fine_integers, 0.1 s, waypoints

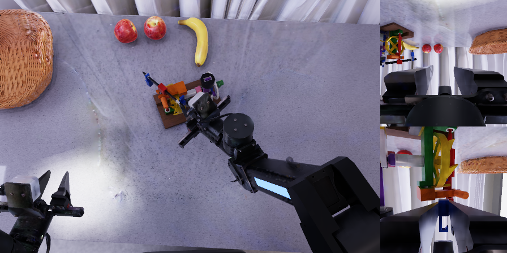R 436 3 149, 71 66 -23, -68 73 0, 14. L 255 285 187, 90 -9 -42, 10 100 0, 38. Camera 156 -5 766, 34 -1 -94, -3 -100 0
43621,252,14855,-6726,17113,5269,1391,25487,28490,18740,931,19998,-655,3813

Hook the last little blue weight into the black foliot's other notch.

43680,256,14925,-6711,17067,5325,0,25589,28418,19060,981,19892,-589,3916
